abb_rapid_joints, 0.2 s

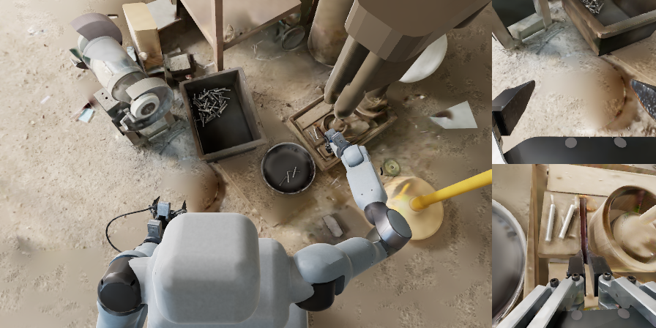R joints -33 40 -22 57 29 -16 -21, 589 -438 120, 58 12 -81, 54 -80 26, 7. L joints 116 -73 -30 -123 -12 15 -3, 294 226 229, 79 -9 -60, -12 -99 -2, 101. Camera 21 -49 1541, 30 -1 -95, 0 -100 1
T_ROB_R: MoveAbsJ [-32.6,40.4,-21.6,56.5,28.6,-15.5,-20.7], vmax, fine, tool0;
T_ROB_R: g_MoveTo 7.0;
T_ROB_L: MoveAbsJ [115.6,-73.0,-30.3,-122.9,-11.5,15.1,-3.4], vmax, fine, tool0;
T_ROB_L: g_MoveTo 101.4;

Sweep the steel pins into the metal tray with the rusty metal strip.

T_ROB_R: MoveAbsJ [-31.2,42.3,-22.7,54.1,27.4,-17.1,-20.8], vmax, fine, tool0;
T_ROB_R: g_MoveTo 0.0;
